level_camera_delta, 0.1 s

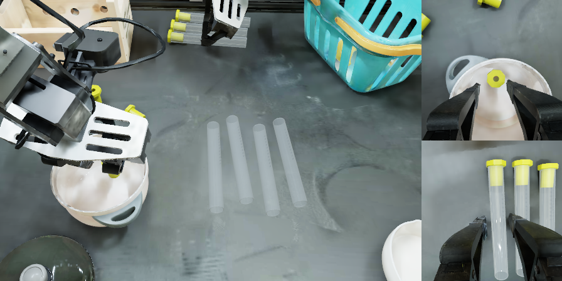R 1 404 570, -43 89 17, 10 -14 99, 25. L -130 385 265, 7 94 33, 99 -2 -17, 31. Camera 426, 2 78 62, 100 -2 0

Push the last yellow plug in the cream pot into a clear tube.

R500456489502505506499 L506500504500498500499
